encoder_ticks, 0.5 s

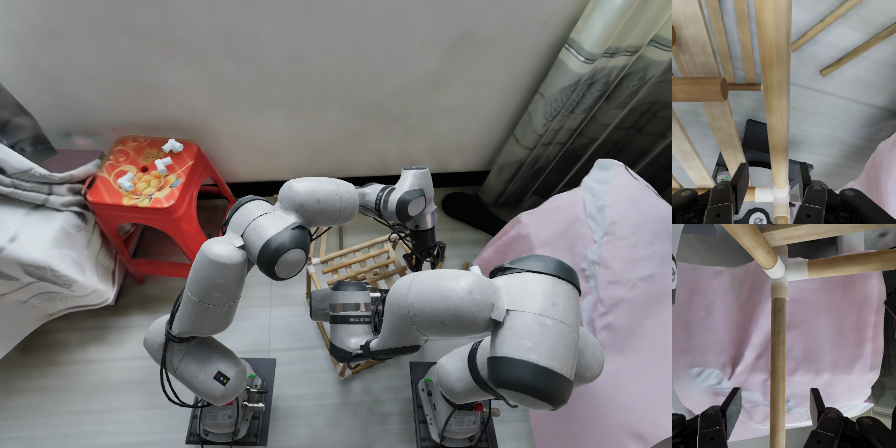R joints 21 -8 49 -151 -27 76 -21, 178 -258 424, 13 -96 -23, 99 13 1, 61. L joints -31 39 -26 -88 -19 114 -67, 306 -270 329, -53 -22 -82, 39 -92 0, 46. Camera -170 26 1345, 54 0 -84, 2 -100 2
2282,1958,2606,326,1741,2908,1813,61,1699,2496,1749,1049,1827,3342,1282,46

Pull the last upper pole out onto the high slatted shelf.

2282,1911,2585,267,1733,2950,1788,60,1688,2511,1745,1030,1827,3378,1282,46
